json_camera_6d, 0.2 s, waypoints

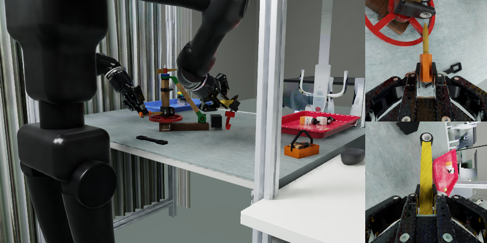R 141 -60 1153, 61 39 69, 51 -86 4, 21. L -140 -32 1272, 60 80 -2, 45 -35 -82, 19. Camera 289, -1 -98 -19
{"right": {"position": [0.141, -0.060, 1.153], "rotation": [-0.611, -0.324, 0.723, 0.507, -0.861, 0.041], "gripper": 0.021}, "left": {"position": [-0.140, -0.032, 1.272], "rotation": [0.669, -0.481, 0.567, 0.445, -0.352, -0.823], "gripper": 0.019}}

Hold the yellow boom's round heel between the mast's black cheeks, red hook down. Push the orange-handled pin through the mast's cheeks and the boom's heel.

{"right": {"position": [0.113, -0.062, 1.165], "rotation": [-0.702, -0.207, 0.681, 0.384, -0.916, 0.118], "gripper": 0.010}, "left": {"position": [-0.140, -0.032, 1.272], "rotation": [0.669, -0.481, 0.566, 0.446, -0.350, -0.824], "gripper": 0.006}}
